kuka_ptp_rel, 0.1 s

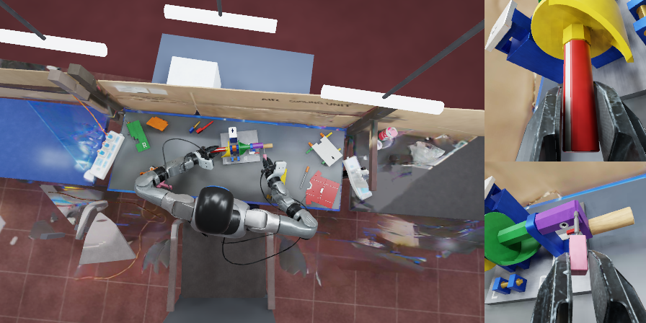R joints 3 -82 40 -36 87 -22 -10, 260 -150 93, 82 42 -38, 23 -86 -45, 11. L joints -33 79 -63 -18 -9 -14 4, 275 76 71, 57 -75 -34, -68 -18 -71, 19. Camera 55 -72 1270, 15 2 -99, 15 -99 0

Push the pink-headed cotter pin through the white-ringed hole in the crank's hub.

R: PTP_REL {A1 -0.64, A2 0.59, A3 0.14, A4 -0.08, A5 0.39, A6 0.78, A7 -0.47}
R: GRIP(0.0)
L: GRIP(0.0)
